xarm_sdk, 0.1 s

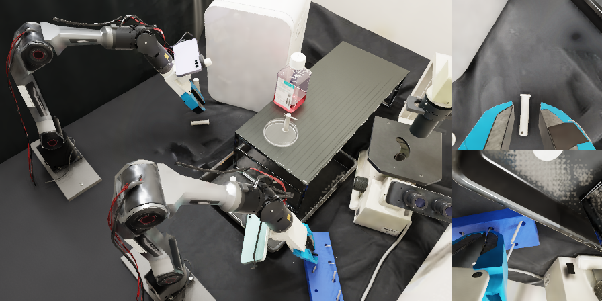R 291 -477 40, 36 -34 -87, 82 55 13, 2. L 418 78 89, 38 -29 -88, -62 -79 -1, 24. Camera -108 -562 904, 44 44 -79, 71 -71 0
right.set_servo_cartesian([290.5, -476.6, 40.1, 171.5, 28.7, 119.7])
right.set_gripper_position(10)
left.set_servo_cartesian([418.2, 77.6, 88.7, -179.4, -28.2, -38.4])
left.set_gripper_position(147)

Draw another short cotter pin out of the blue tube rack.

right.set_servo_cartesian([290.5, -476.6, 49.8, 171.5, 28.7, 119.7])
right.set_gripper_position(0)
left.set_servo_cartesian([407.0, 86.9, 107.4, -180.1, -26.6, -37.8])
left.set_gripper_position(152)
